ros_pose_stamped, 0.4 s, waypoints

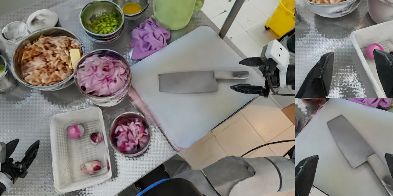R 162 -355 168, 69 40 -59, 45 -89 -8, 82. L 329 198 144, 63 -54 -55, -66 -75 -1, 47. Camera 103 -11 618, 30 -21 -93, -57 -82 0
right_pose: {position: {x: 0.1618, y: -0.3555, z: 0.1682}, orientation: {x: -0.872, y: -0.190, z: -0.428, w: 0.139}}
right_gripper: {position: 0.0822}
left_pose: {position: {x: 0.3287, y: 0.1984, z: 0.1436}, orientation: {x: 0.823, y: -0.311, z: 0.446, w: 0.162}}
left_gripper: {position: 0.0473}

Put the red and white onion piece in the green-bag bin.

left_pose: {position: {x: 0.3377, y: 0.1689, z: 0.1288}, orientation: {x: 0.803, y: -0.443, z: 0.361, w: 0.168}}
left_gripper: {position: 0.0462}
